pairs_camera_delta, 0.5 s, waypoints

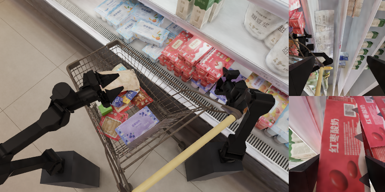R 421 -127 1123, -12 -83 55, -9 56 83, 58. L -93 -48 747, 90 -41 12, -8 -44 -89, 86. Camera 1206, 0 -44 -90

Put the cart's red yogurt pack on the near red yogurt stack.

R: position x=+17 y=-15 z=+17 rotation rx=+2.2 ry=+2.4 rz=-1.4 grip=-41 | L: position x=+0 y=+0 z=+1
